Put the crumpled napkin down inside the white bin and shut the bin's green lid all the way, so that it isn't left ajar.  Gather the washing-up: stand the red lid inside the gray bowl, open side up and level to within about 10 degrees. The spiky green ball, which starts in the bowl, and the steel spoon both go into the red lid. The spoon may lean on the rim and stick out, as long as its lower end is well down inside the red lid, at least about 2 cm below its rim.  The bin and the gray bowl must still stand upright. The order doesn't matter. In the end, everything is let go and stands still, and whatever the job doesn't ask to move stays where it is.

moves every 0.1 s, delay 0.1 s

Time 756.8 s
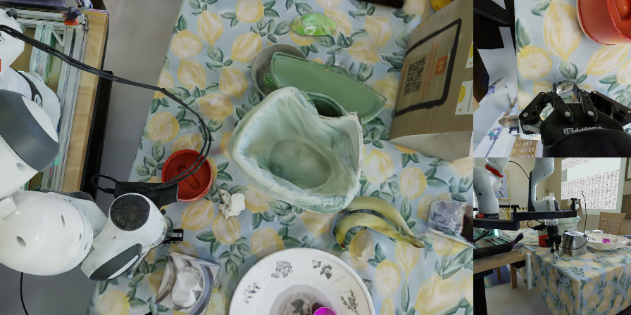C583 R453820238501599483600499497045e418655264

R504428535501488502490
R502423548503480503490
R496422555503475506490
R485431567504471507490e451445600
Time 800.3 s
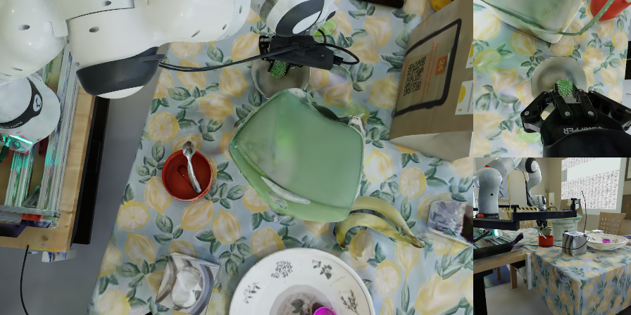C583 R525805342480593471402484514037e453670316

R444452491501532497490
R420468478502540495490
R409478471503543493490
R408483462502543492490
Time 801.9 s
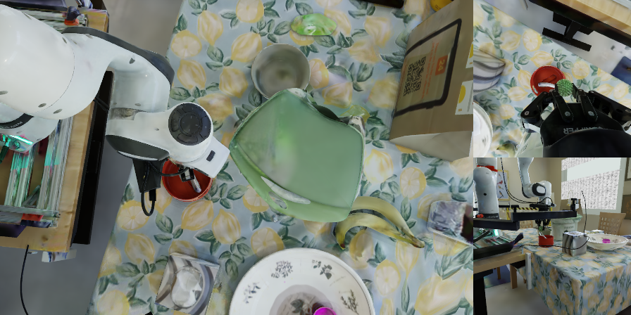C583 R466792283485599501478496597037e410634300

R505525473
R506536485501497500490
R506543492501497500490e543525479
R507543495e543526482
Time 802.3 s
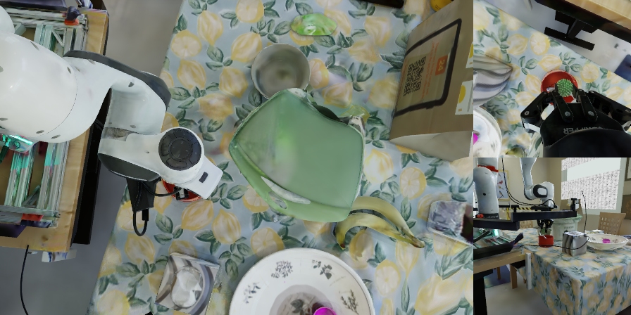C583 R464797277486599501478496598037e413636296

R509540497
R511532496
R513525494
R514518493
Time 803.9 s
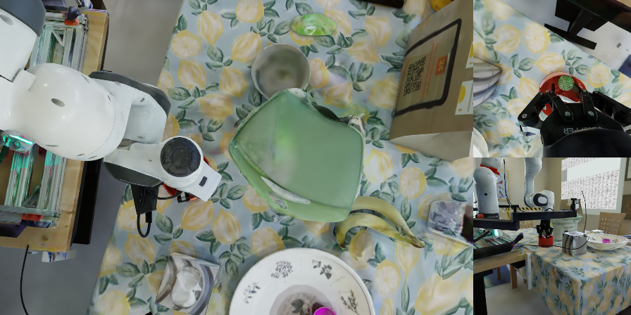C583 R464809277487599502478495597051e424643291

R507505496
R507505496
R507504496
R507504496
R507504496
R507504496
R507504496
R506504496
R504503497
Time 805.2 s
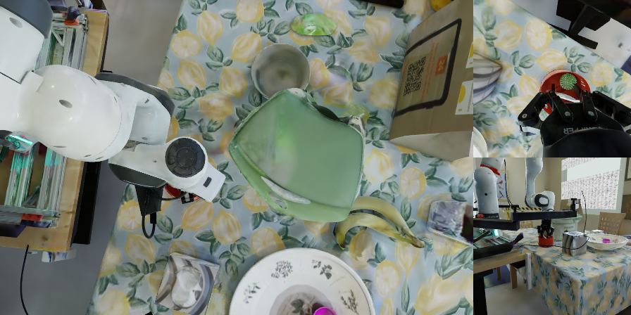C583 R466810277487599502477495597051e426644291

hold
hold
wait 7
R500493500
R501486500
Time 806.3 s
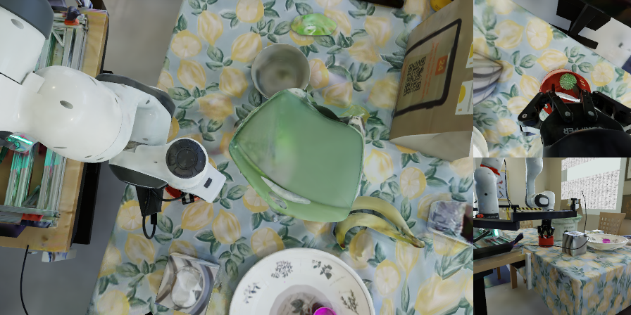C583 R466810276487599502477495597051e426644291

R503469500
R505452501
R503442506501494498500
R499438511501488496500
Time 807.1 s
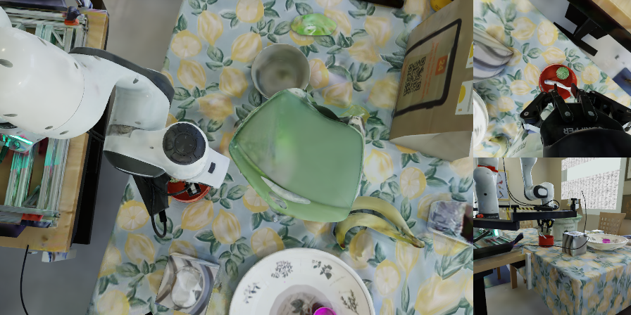C583 R467796280490600500454495589039e413635298

R476511521501474490500
R484519513500484493500
R491523506500491495500
R496526504501496496500
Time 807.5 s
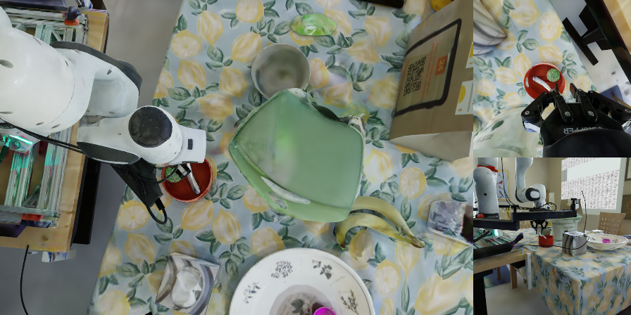C583 R460800286497600499432498573035e414636298

R500523505501498497500
R503519505
R505512504
R506507503
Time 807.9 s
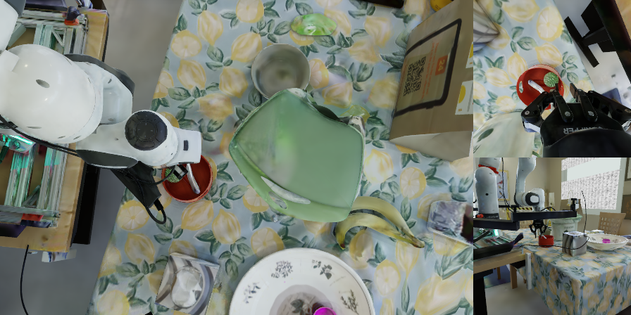C583 R459807286497600500431498572035e421640296

R506502503500500497500
R505500502500500497500
R505498503500500497500
R504498503500500497500
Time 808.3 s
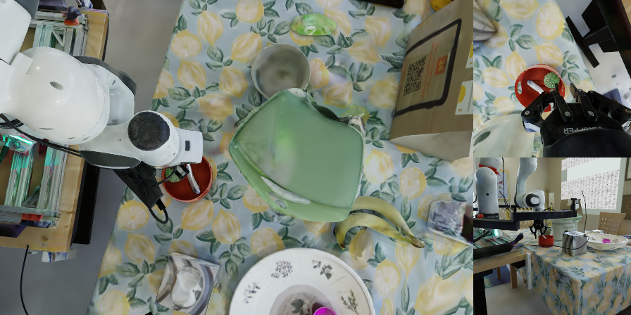C583 R459808286497600500430498572035e423641296

R504498503500500497500
R504498503500501497500
R504498503501501497500
R504498503501500497500
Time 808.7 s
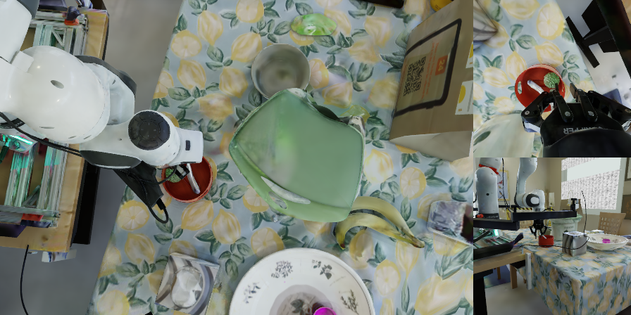C583 R459808286497600500431498572035e423641296

R504498503501500497500
R504498503501500497500
R504498503501500497500
R504498503501500497500
R503498503501500497500
R502498503
R501499502
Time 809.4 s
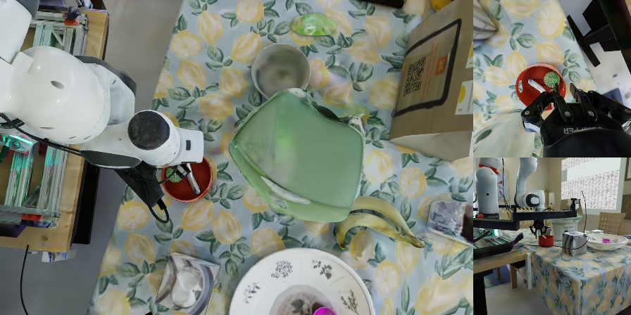C583 R460808286498600500431499572035e423641296

R500499502
R500499502
R500498502
R500498502
R499499502
R499499501
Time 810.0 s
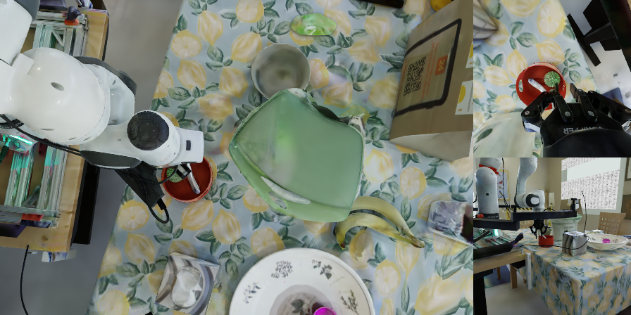C583 R460808287499600500431499572035e423641295

R499499502
R499499501
R499498501
R499498501500500499466
R499498501500500499466
R498498501500500499470
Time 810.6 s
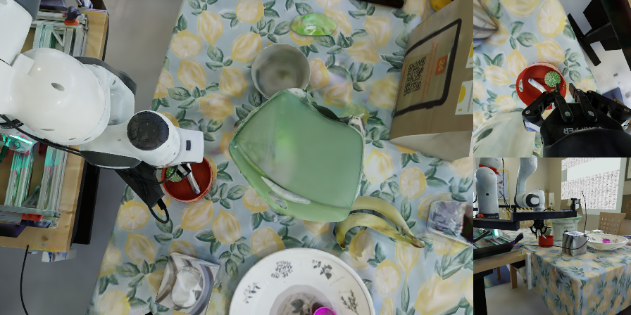C583 R461808287499600500431499572026e423641295

R498499501500500499480
R498499501500500499490
R498498501500500499495
R498498501500500499495
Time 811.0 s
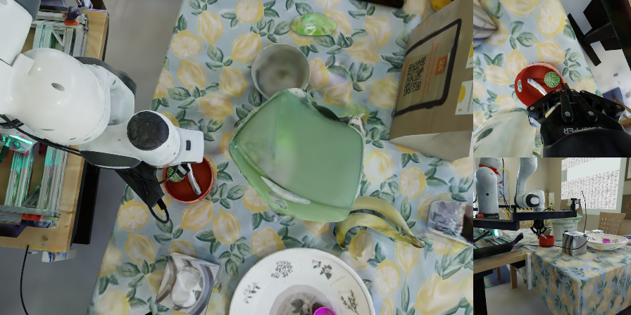C583 R461808287499600500431499572005e423641295

R498498501500500499495
R498498501
R498498501
R498498501
R498499501
R497491500
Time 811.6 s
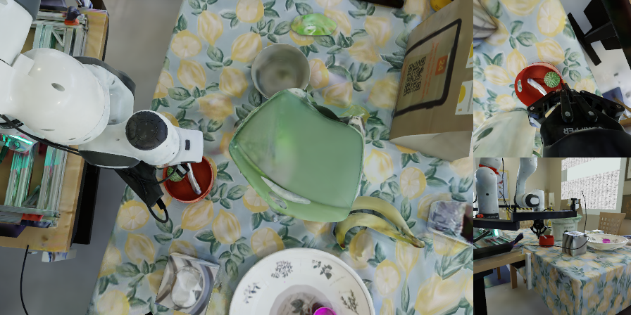C583 R460808287500600501431500572005e423641295

R496484500500501500495
R494467499500503500495
R492450499499504501495
R491435512499506501495
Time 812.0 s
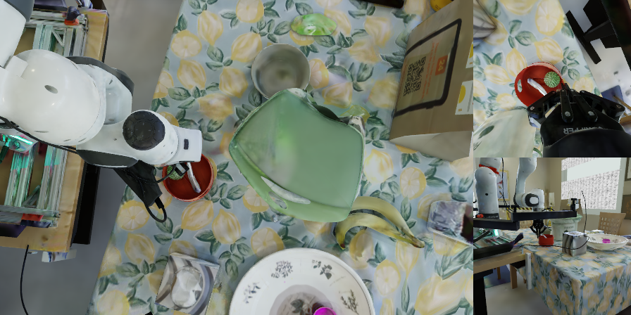C583 R461805288501600503433499574005e418638297

R490427525497507502495
R493440551497506502496e421470580
R496455572497505501496
R504472580497505501496
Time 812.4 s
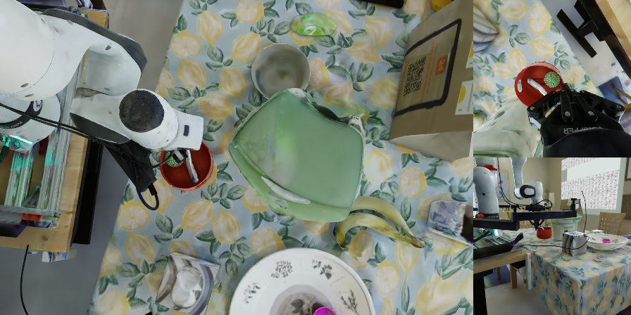C583 R462791297501600503439498579005e404631307

R511483582498507502496
R525489578499509502496
R538491575500510502496
R552492570500510502496
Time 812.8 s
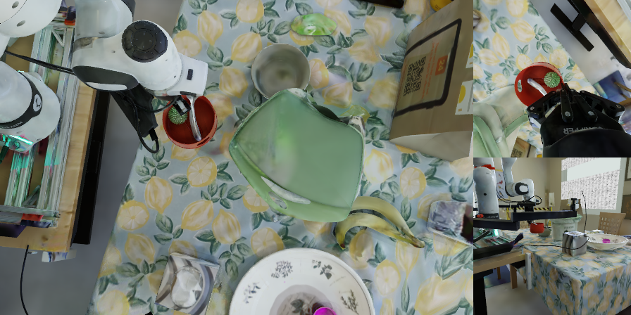C583 R467785323503600499444502583005e399630317

R562495568502510503496
R571498561503510504496
R577500556503511505496
R583502547503510505496
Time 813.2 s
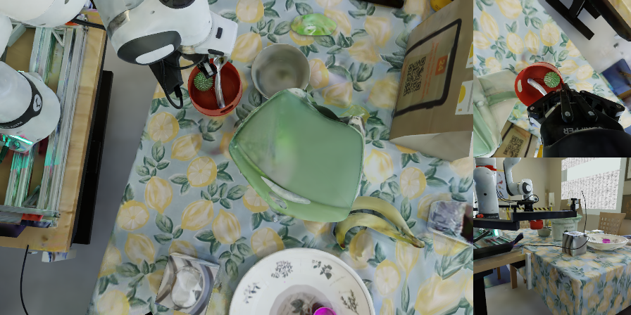C583 R485783341504600499451503587005e410633313

R586503539502510505496
R582504529501508505496e564538493
R578504523500506505496e557538499
R563512518499504505496
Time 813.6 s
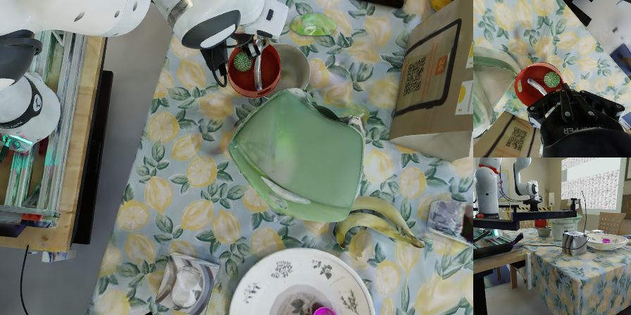C583 R509782349503600502458500591005e426641309

R551519515499502504496
R532531512499501504496
R518539508498501504496
R509540506498501503496
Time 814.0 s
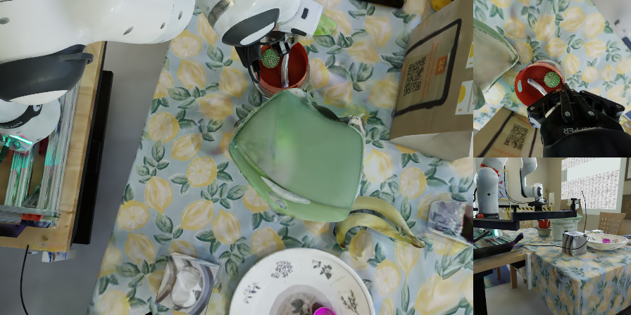C583 R520788351502600502459499591005e436649308

R506536507
R506528508
R506522507
R506517506
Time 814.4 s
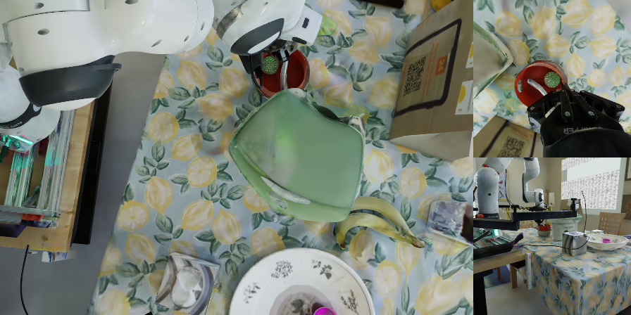C583 R520799352500600501459499591005e443656309

R505514505
R504510504
R504508504
R504504503
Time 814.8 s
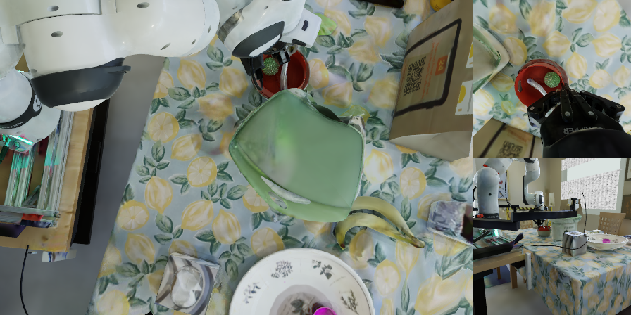C583 R521803352500600501459499591005e445659309

R504502503
R504501503
R504501503
R504501503
R503500503
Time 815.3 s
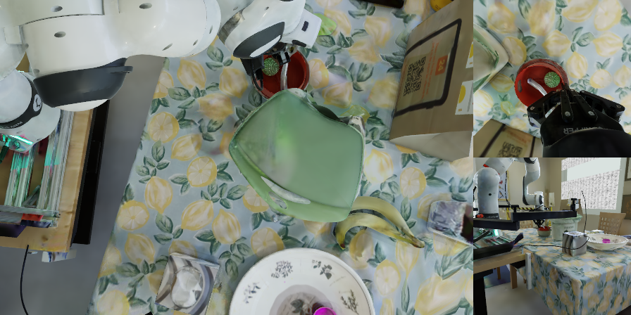C583 R521804352500600501460499591005e446659309

R502500502
R501499502
hold
hold
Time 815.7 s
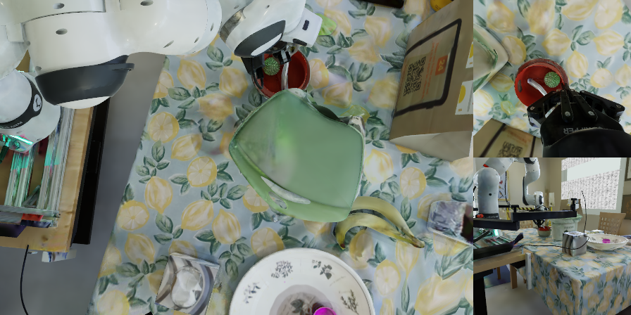C583 R522804353501600501460500592005e446660310

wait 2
R500499501500500501514
R499499500500500501514
R499500500500500501513
R498500500500500501509
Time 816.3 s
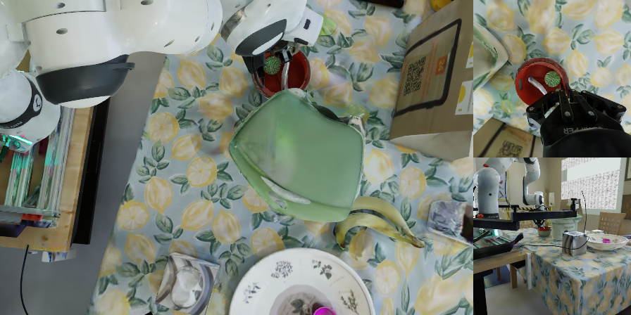C583 R523803353501600501460500592019e446660310

R497501500
R496501499
R496501499
R495502499
R495502499
R495502499
R496501499
R496495499
R496488499
R496476500
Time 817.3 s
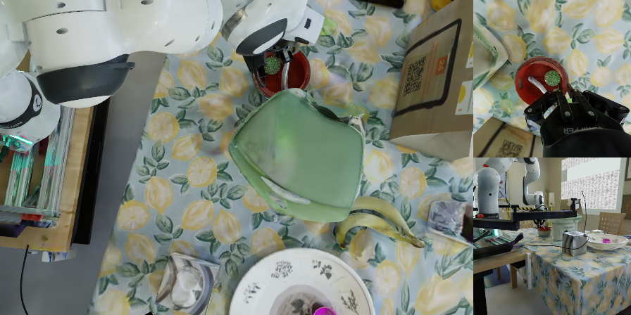C583 R523803353501600500460500592019e446659310

R495464500
R493457502500500501516
R490454503500500502516
R487456505500499502531
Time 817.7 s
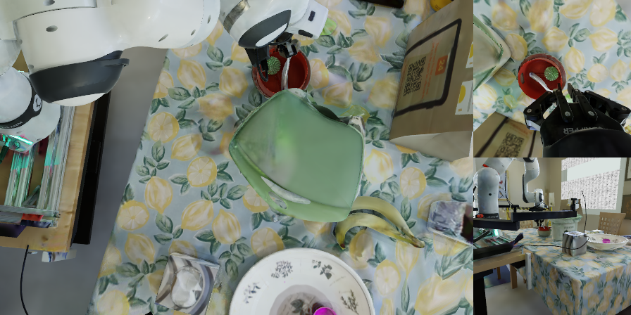C583 R524795355501600500461501592032e443656311

R484459507500499502521
R483465506501498502529
R483471504501498502521
R483478500501498502516
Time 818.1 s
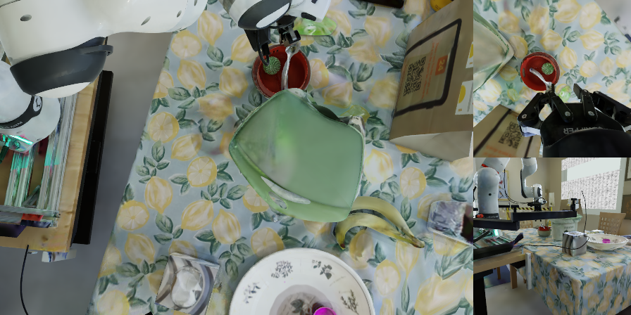C583 R524785359501600500461501592062e439652312

R484483497501499502506
R485487496501499502507
R485489495
R486491495
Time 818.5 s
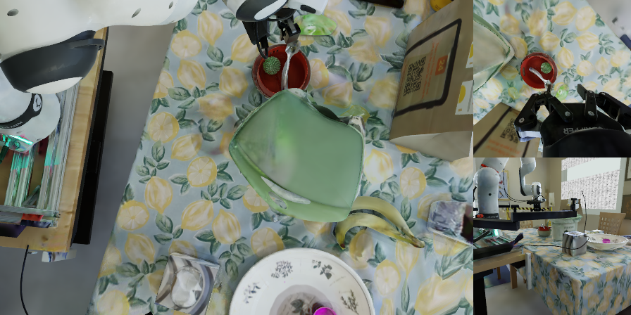C583 R523782360501600500461501592070e437650312

R486493495
R486494494
R486494494
R487494494
R487494495
R487494495
R487494495
R487494495
R487494495
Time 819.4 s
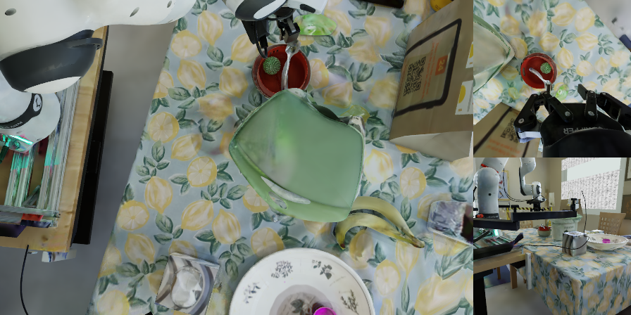C583 R523781360501600500461500592071e436649312

R489494494
R492495495
R496497497
R498499500
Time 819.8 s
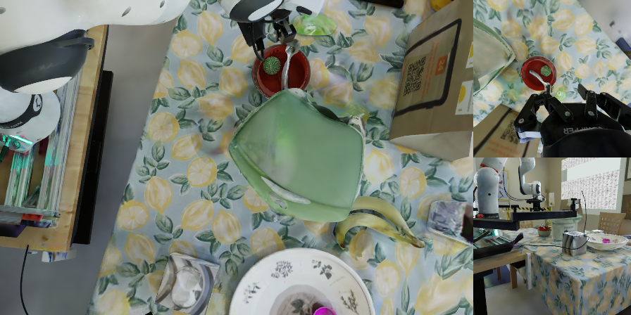C583 R520780359500600500460500592071e435648311

hold
hold
hold
hold
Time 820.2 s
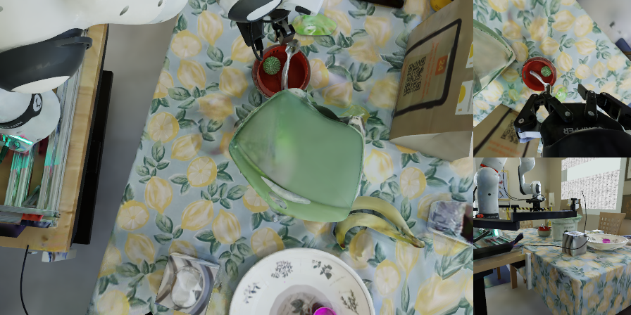C583 R520780359500600500460500592071e434647311

hold
hold
hold
hold
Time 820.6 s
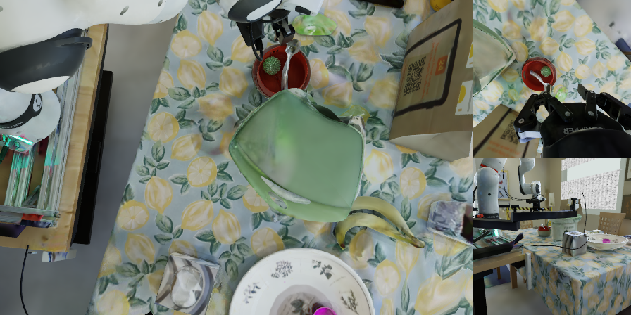C583 R520780359500600500460500592071e434647311

hold
hold
hold
hold
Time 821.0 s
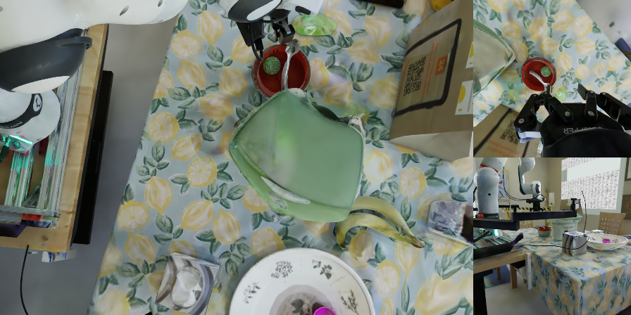C583 R520780359500600500460500592071e434647311

hold
hold
hold
hold
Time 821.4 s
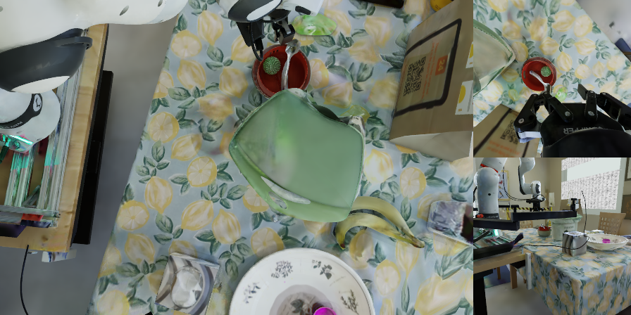C583 R520780359500600500460500592071e434647311

done
